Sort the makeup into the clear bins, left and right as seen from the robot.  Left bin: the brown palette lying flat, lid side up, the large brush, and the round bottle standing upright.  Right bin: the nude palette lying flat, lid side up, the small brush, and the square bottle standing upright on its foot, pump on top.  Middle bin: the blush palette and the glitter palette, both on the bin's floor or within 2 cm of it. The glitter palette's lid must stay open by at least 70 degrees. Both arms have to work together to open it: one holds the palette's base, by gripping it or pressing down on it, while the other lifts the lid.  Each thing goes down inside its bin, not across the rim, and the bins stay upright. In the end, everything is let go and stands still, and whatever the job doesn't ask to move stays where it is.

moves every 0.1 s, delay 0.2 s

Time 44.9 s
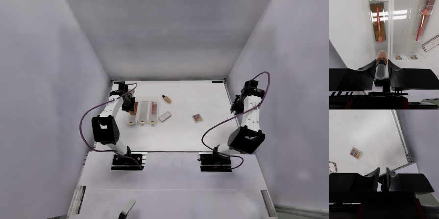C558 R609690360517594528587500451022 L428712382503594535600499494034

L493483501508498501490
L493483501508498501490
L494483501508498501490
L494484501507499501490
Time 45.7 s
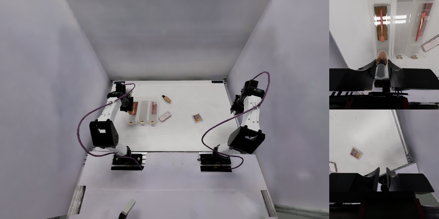C558 R610690361517594529587500451022 L427708381502591541600499496034

L500502500
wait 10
R495503506501497500500 L499503504502501501490
R491507512501493499500 L498504508505501501490
R475518521500484499540 L496511511507501501490
R460529528498477499540 L495516513509500501490
R440544532494468500540 L495524513509500500490
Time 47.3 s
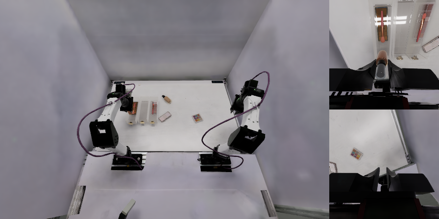C558 R609690362517594530588500453027 L427710381502591542600500496034

R430552533492463501523 L496529514509500500490
R427554531491462501518 L498532511507500500490
R429554527490462501508 L499534508504500500490
R432551525491465500500 L499532503501501500490
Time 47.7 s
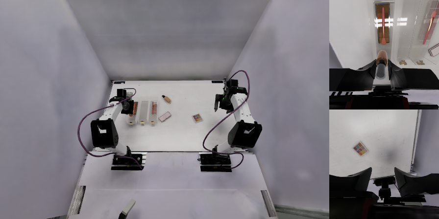C558 R591702371507596528599497483078 L426719382501590544600500497034

R434550523491466500500 L500528498499501500490
R444549519492473500500 L500518496498501500490
R453547519493478500500 L500511495498500500490
R471539513495488500500 L500507496
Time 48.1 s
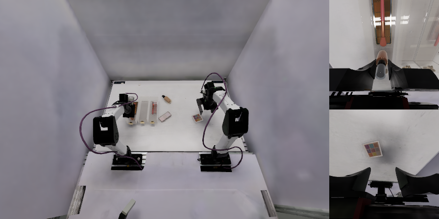C558 R570719379500599516598497520081 L426730380501591542600500497034

R483532508496495500500 L500506495
R492521499496498500500 L500506495
R496514493495499500500 L500506495
R497508491496499500500 L500506495498501500514
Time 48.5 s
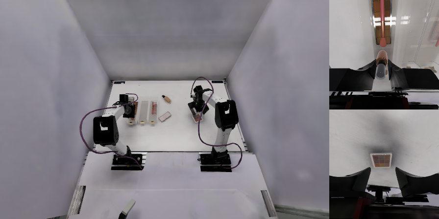C558 R562732382499600509594498533081 L426731380501591542600500497034

R497506491496499500500 L500506495498501500514
R497504491497499500500 L500506495498501500513
R497504491496499500500 L500504497
R497504490496499500500
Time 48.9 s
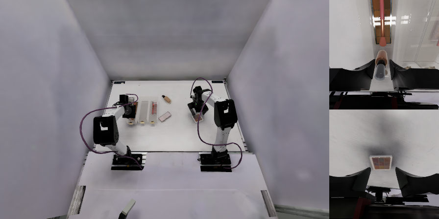C558 R562735383499600508594498533081 L426732379501591542600500496046

R497504490496499500500
R497503490496500500500
R498503491497500500500
R499502492497500500500
R501502494 L500494496498500500500
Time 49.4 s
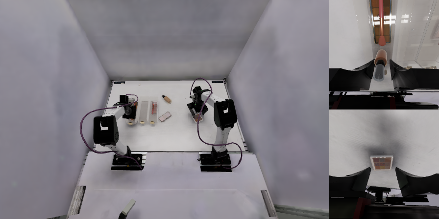C558 R561735382499600507594498534081 L426732379502591541600500496046

R501500497 L500487492496500499500
L501471482491500499500
L502454473487499499500
L502432483493499500500
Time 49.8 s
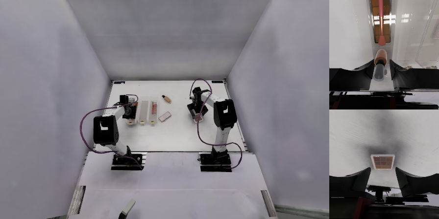C558 R561736380499600505594499534081 L425732378502592539600500496046

L501418492500500500500
L506418505508502500500
L511424514513505501500
L527446521511511501525
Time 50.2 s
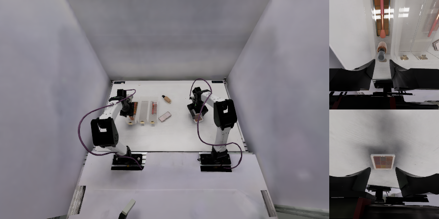C558 R561736380499600505594499534081 L425717377502594535600500496046

L541463526509517502525
L561482529503524502519
L572498531498527502500
L581510527495528503500
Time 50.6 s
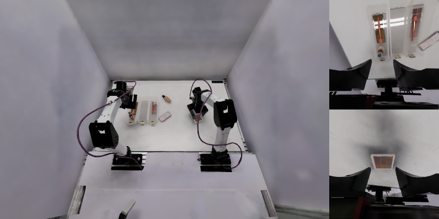C558 R561736380499600505594499534081 L429702383503589545599502489070

L586514522494529503500
L586513513495528503500
L584511508496526502500
L582514499496525502500
